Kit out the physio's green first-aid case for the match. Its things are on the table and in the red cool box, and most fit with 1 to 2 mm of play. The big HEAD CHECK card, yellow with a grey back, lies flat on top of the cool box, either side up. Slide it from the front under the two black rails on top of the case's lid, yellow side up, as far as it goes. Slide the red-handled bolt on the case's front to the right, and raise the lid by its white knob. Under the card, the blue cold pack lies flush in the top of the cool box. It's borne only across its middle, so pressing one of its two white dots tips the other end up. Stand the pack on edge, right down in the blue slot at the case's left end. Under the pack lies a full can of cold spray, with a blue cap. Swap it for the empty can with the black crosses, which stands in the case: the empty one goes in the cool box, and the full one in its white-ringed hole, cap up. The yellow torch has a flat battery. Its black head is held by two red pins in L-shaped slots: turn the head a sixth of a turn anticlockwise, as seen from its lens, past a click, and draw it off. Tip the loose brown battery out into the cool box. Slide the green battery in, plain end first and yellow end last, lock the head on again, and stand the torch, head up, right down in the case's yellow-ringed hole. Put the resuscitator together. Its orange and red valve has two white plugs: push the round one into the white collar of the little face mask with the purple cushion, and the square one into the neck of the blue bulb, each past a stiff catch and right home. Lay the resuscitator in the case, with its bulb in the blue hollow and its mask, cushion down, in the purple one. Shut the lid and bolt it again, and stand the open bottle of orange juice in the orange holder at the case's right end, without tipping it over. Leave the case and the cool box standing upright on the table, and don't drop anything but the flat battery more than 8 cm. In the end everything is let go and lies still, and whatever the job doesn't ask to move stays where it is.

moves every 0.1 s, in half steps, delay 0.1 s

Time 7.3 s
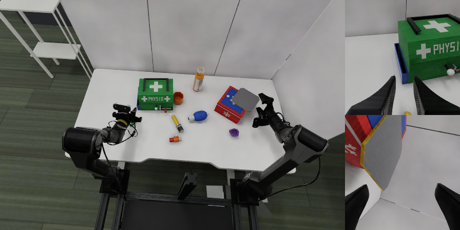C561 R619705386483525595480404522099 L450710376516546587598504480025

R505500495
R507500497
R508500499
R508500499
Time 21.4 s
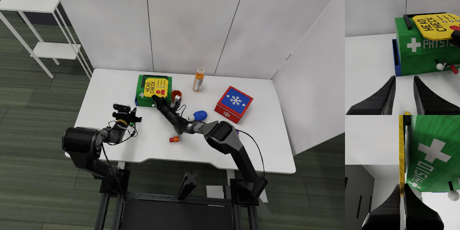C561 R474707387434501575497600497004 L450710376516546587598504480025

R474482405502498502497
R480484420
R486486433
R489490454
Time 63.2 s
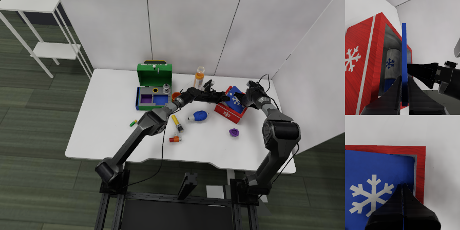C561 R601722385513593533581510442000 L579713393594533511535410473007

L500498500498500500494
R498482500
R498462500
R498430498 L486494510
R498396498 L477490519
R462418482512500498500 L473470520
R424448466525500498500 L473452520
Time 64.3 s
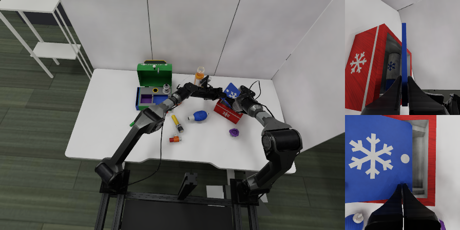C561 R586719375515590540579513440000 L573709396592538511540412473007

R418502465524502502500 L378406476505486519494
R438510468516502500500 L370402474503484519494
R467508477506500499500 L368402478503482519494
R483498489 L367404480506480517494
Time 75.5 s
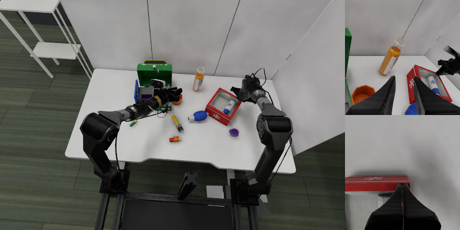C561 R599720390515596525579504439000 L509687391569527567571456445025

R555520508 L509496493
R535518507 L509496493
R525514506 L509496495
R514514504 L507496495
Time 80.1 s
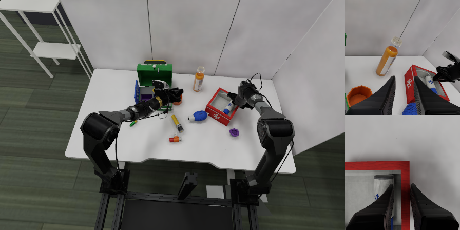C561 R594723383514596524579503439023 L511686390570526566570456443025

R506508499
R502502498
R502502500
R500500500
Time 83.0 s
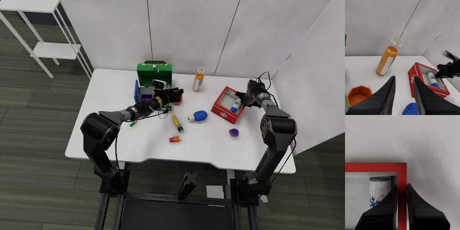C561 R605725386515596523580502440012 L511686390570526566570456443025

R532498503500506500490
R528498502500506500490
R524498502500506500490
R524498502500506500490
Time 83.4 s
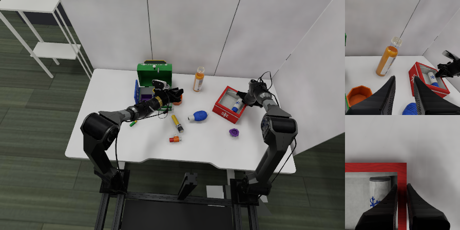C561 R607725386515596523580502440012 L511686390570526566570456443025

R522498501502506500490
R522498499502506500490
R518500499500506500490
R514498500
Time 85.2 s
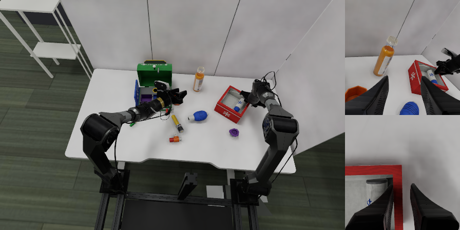C561 R611724386516596522578501437024 L514685386571526566570460440045

R442404522515500480500 L549456400519512523500
R417404528519502468500 L541466399515514522500
R417462502508504463500 L526478421509512518500
R431516475495504463500 L517484438506510515500
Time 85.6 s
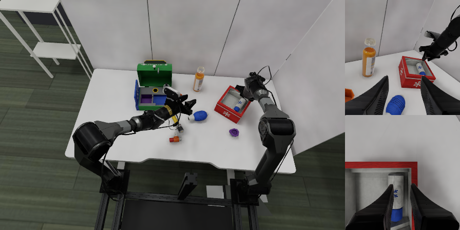C561 R602712389527592528579496438024 L524677370573527563569475432045

R473542476494506475500 L507490467503504509500
R506552485492506487500 L500494484
R515536494495504495500 L497496493
R510516498 L496496497
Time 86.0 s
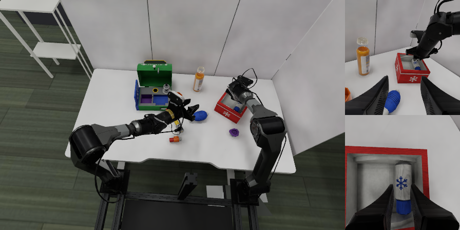C561 R597717387539589525576484437024 L526676364573529562568480429045

R504504501 L496494497
L496494497
L498496498
hold
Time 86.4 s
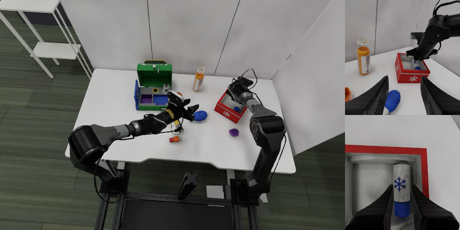C561 R597718387539589525576484437024 L526676364573529562568480429045

hold
hold
hold
R504510501500502500517
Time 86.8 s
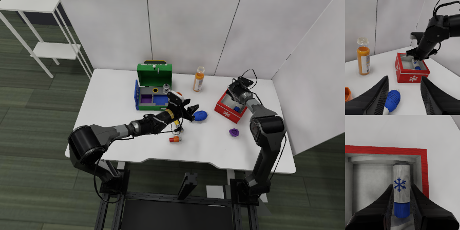C561 R598718387539589525576484437024 L526676364573529562568480429045

R510518503500502500517
R515532508500500500509
R520542513
R520544513
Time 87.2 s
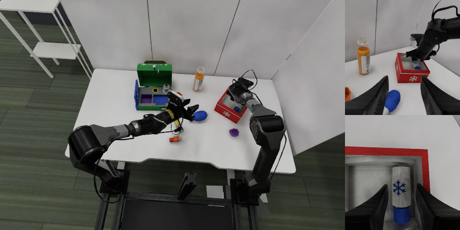C561 R599722388539589525576484437040 L526676364573529562568480429045

R518540513
R513532510
R511524510
R505514505
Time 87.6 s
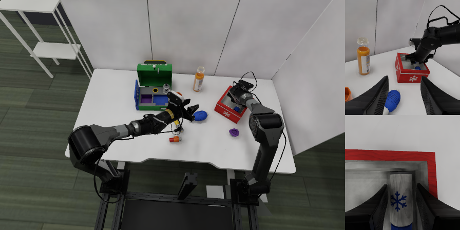C561 R602728390539589525576484437040 L526676364573529562568480429045

R504506503
hold
hold
hold
R502502498500502498460
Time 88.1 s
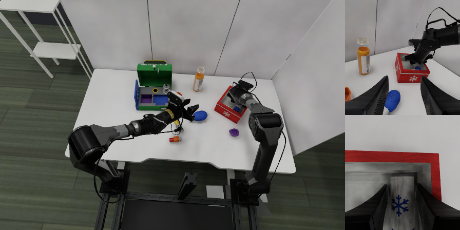C561 R602729390539589525576484437040 L526676364573529562568480429045

R502500498500502500460
R500500498500502500467
R500500500500500500467
R498500500500500500467
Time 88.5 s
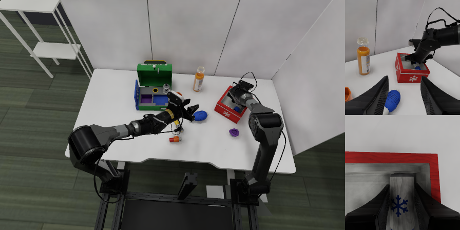C561 R603729390539588525576484437034 L526676363573529562568480429045

R498488498 L504498486500504500500
R500474498 L508496473500508500500
R500454500 L519498470498510500500
R498432500 L528502474500510500500
R498412502 L527504492
R498404502 L525504508
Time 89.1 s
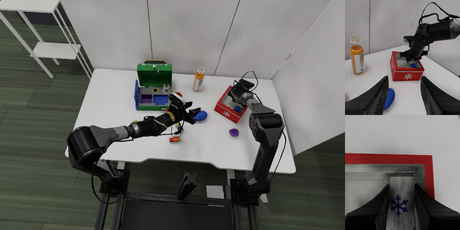C561 R603725390540589524576483437034 L528676359576530558564480426045

R484412496503506509490 L518502513
R473420490502512514490 L512498512
R445436476501526533490 L507494509
R421448464501536547490 L507494509
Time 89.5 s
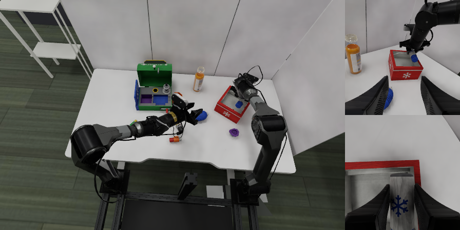C561 R601714389537590522573486433034 L530677359576531557563480425045

R404454455500544557490 L505494509
R396458454501550561490 L505494509
R394458454501552563490 L505494509
R396456454501552563490 L503496505
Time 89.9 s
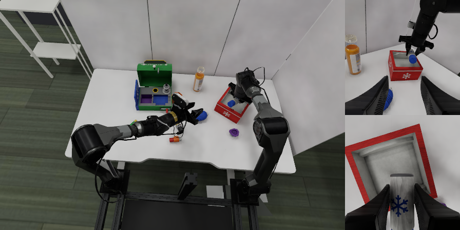C561 R589710383518597515558501419034 L531677360577531557563480425045

R396456454501550563490 L502496502
R398460450501550563490
R398462450499550563490
R398460454501552563490
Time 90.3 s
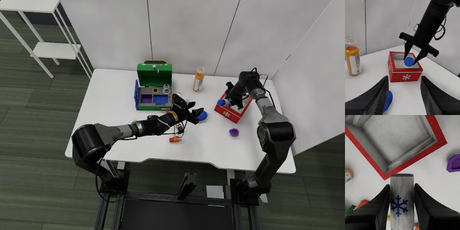C561 R570704375486598512525515404034 L531676360577530557563480425045

R396458462503552563490
R396456464503552563490
R396456464503552563490
R396454464504554565490
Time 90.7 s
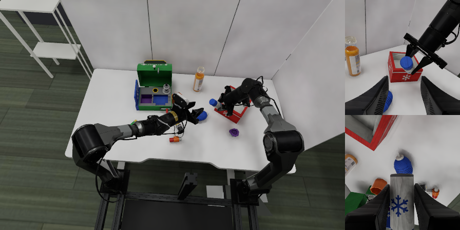C561 R555700368460590518490515402034 L531676360577530557563480425045

R404456465503550561490
R411456470504546557490
R430460479503536545490
R446464486505528535490
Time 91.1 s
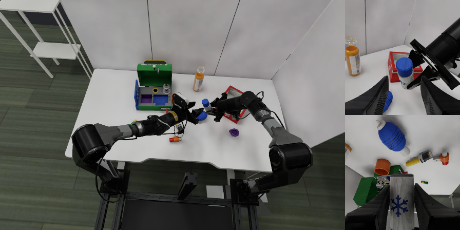C561 R540695363442575531460507409034 L531676360577530557563480425045

R466470495505518521490
R480474499504510511490
R488478502505504507490
R492480501505502505490
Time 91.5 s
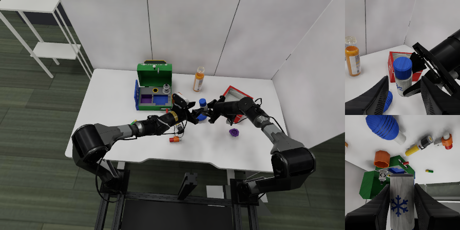C561 R536693362438569537451503413034 L531676360577530557563480425045

R492480501505500505490
R492480501505502505490
R492484499
R494490499
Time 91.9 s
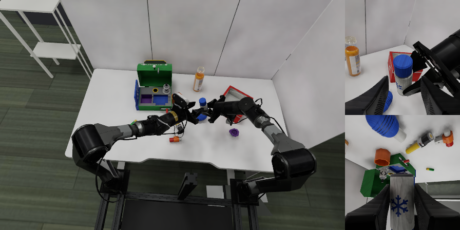C561 R535691362438568539450503414034 L531676360577530557563480425045

R498496500
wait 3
L505504505
L513506510
L522508517498498498500
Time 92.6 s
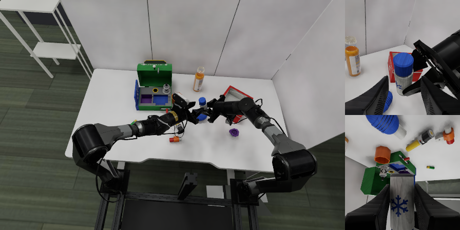C561 R535690362437567539449503414034 L532677360577530557563480425045

L529512521
L529510521
L525510520
L518508517
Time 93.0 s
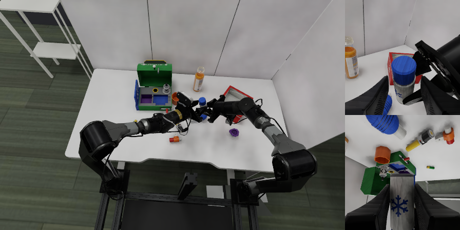C561 R535690362437567539449503414034 L536678364577530557563480425045

L516506515
L509504507
L506502503
hold
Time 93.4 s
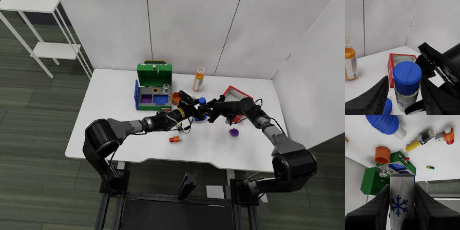C561 R535691362437567539450503414034 L538679366576529558564480426045

hold
L502502498
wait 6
L500502498500500500460
L500502498500500500460
L498502500500500500467
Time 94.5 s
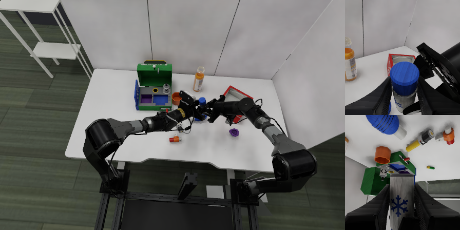C561 R535691362437567540449504414034 L539679366577529557564479426034

L498502502500500500467
L498502502500500500467
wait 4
R498500500498498500515
R498500500498498500515
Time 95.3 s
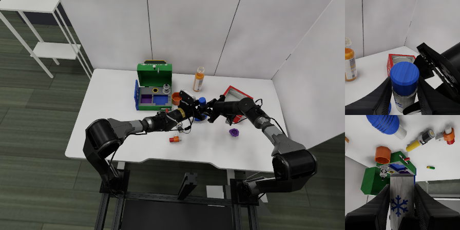C561 R535690362437567540449504414034 L539679366577529557563479426034

R500500500500500500513
R500504498
R500504498
R500504498 L500496498
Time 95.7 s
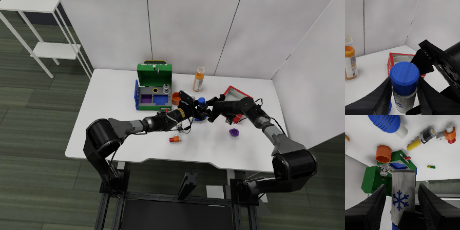C561 R535690362437567540449504414047 L538680366576530558564478426034

R500504498 L500496498
R509494493 L500496498
R518486489
R529472480 L479504519502492502490
R542462474 L456512538502482502490
R528480502515484482500 L420524561501468506490
R509498534533466467500 L391530579501458506490
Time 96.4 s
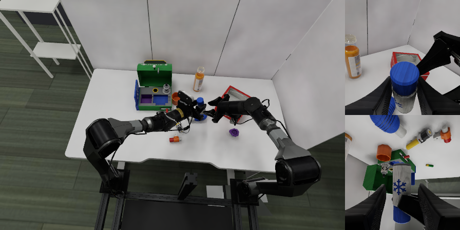C561 R539685359437567540450505413047 L535682369573531561567481429034

R494516564552450453500 L373534580501452508490
R484532580559442446500 L367534575500452510490
R477538588561440442500 L363534564500452514490
R472536589563438443500 L360536556500452516490
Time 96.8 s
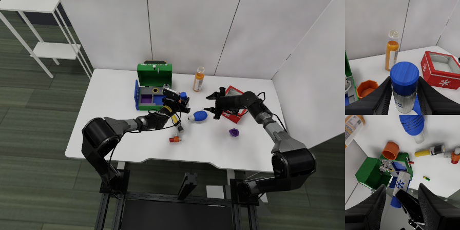C561 R538688367442570541479535409047 L514689381553535577584486448034

R469534586563438443500 L356538543497452518490
R465534586563436443500 L353540535495452518490
R459534583563436443500 L361538524493456519490
R454534580564434441500 L370536515493458519490
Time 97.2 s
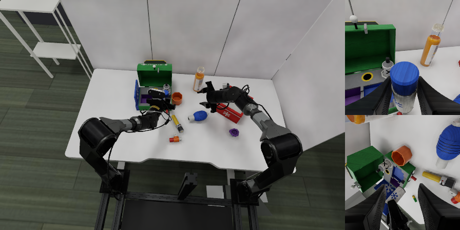C561 R533694377447572544518560422047 L494695387531540586595494468034

R448532577563434443500 L398526507494468515490
R444530575563434443500 L423520501494476511490
R439532570563434443500 L456508499497486506490
R436532565564434441500 L478502499500492502490
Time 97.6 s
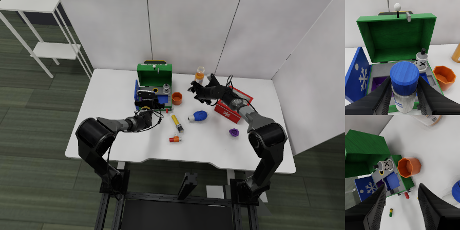C561 R525702389451572549565567465047 L475701389509545589599503489034

R431532558564434441500 L490498500
R427530556563434443500 L494496499
R422530549565434443500 L496498499
R418530544565434443500
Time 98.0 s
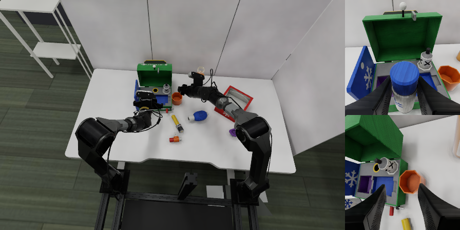C561 R515710398454571554587547513047 L473701389506545589599504491034

R417530540562438449500
R420530536558442452500
R440528537541462468500
R456526538527480482500
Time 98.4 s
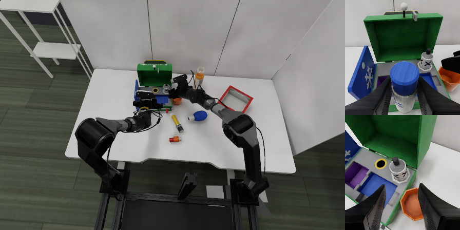C561 R503716404453567558584513553047 L473701389506545589600504491034

R475512529515492494500
R489502519509496497500
R496494512506498499500
R497494510506500501500
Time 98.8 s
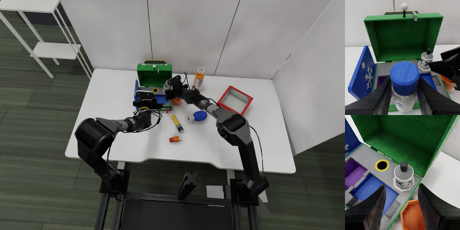C561 R499719408452565559581505559047 L473701389506545589600504491034

R499496508
R499498508
R499498506
R499498506
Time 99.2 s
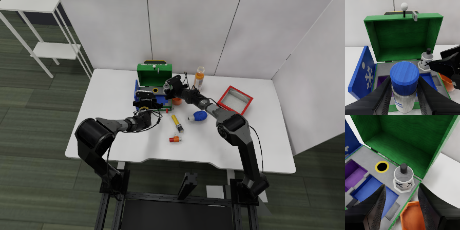C561 R499719408452565559581505559047 L473701389506545589600504491034

R499498504
hold
hold
hold
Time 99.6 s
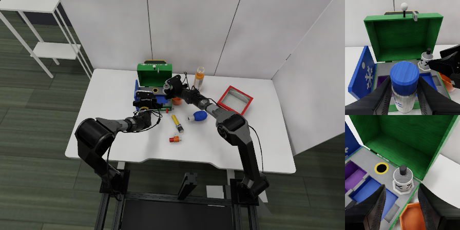C561 R499719409452564560581505559047 L473701389506545589600504491034

R495504505
R492510513
R485520520
R480530523
R481532521
